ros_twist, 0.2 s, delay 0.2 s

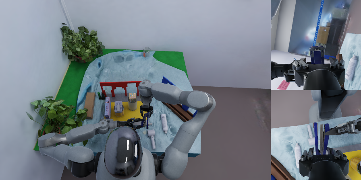R 363 -118 274, -23 -5 -97, 9 99 -7, 46. L 310 -97 283, 11 -99 3, -20 -5 -98, 82. Camera -132 -40 1397, 55 1 -84, 2 -100 1

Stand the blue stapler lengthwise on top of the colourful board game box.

right_twist: {linear: {x: 0.000, y: 0.000, z: 0.000}, angular: {x: 0.00, y: 0.00, z: 0.00}}
right_gripper: {position: 0.040}
left_twist: {linear: {x: 0.004, y: -0.044, z: 0.002}, angular: {x: 0.00, y: 0.00, z: 0.00}}
left_gripper: {position: 0.083}
